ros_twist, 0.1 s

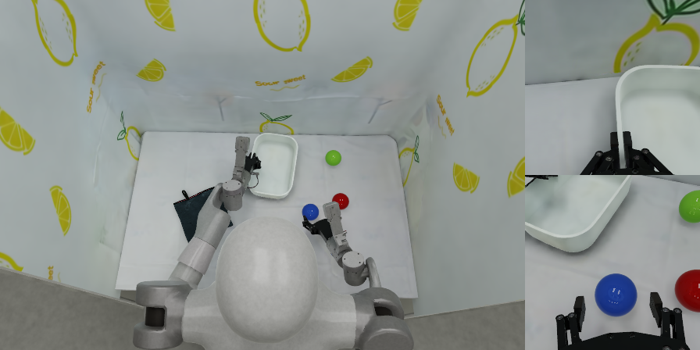R 342 -147 90, 76 33 -56, 39 -92 0, 69. L 574 81 52, 83 -18 -54, -12 -98 13, 5. Camera -43 8 1288, 40 2 -92, 5 -100 -1

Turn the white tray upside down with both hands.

right_twist: {linear: {x: 0.006, y: 0.006, z: 0.002}, angular: {x: 0.02, y: -0.03, z: 0.02}}
right_gripper: {position: 0.071}
left_twist: {linear: {x: 0.001, y: 0.000, z: -0.004}, angular: {x: 0.00, y: 0.00, z: 0.00}}
left_gripper: {position: 0.000}
